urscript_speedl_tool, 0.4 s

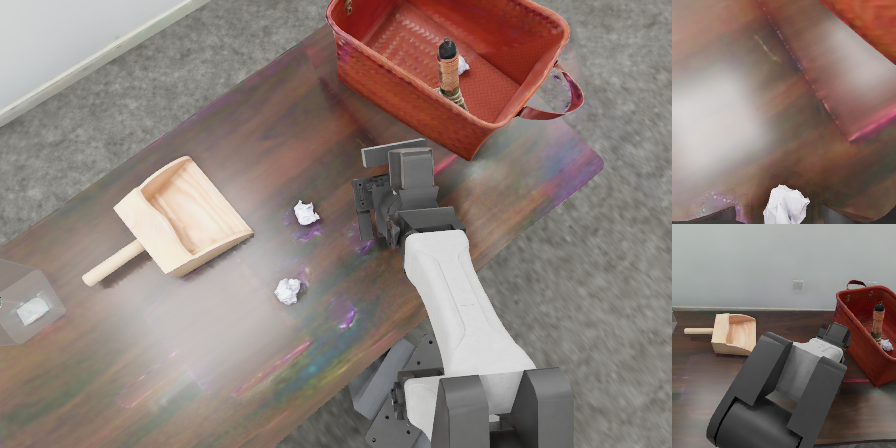R 97 732 192, -9 88 47, 98 0 19, 74. Camera 757, 0 97 25, 100 0 0

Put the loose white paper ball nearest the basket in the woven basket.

speedl(in_tool([0.000, 0.000, 0.000, 0.00, 0.00, 0.00]), a=5)
rq_move(1)
